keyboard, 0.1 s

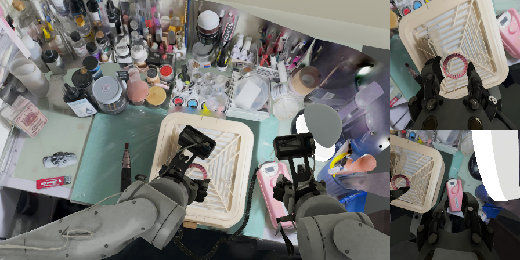R 193 871 176, -7 83 56, 99 -1 14, 30. L -4 936 194, 28 85 45, 84 1 -54, 56. Camera 1027, 0 95 30, 100 0 0

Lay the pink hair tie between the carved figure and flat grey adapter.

L> a2 r11 s3 x15
